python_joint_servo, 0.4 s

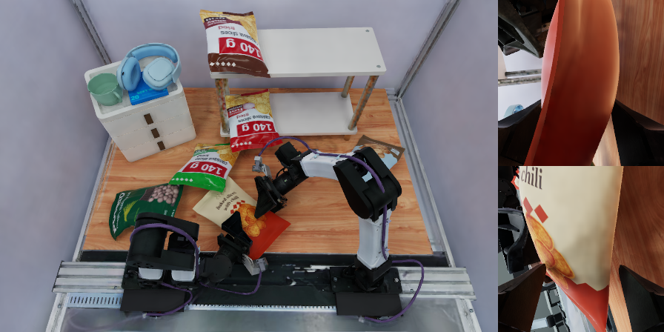R joints 34 114 63 -30 -64 1, 181 -2 70, -44 79 -43, 34 -30 -89, 83. L joints -92 105 5 80 -57 72, 152 68 75, 82 -53 -19, -19 6 -98, 72. Camera -166 13 953, 51 2 -86, 2 -100 -2
right.servo_j([0.585, 1.984, 1.108, -0.530, -1.126, 0.018])
right.gripper.move(0.083)
left.servo_j([-1.606, 1.827, 0.095, 1.394, -0.989, 1.249])
left.gripper.move(0.072)

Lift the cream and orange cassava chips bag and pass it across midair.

right.servo_j([0.600, 1.960, 1.100, -0.557, -1.184, 0.046])
left.servo_j([-1.596, 1.827, 0.101, 1.461, -0.993, 1.268])
left.gripper.move(0.054)
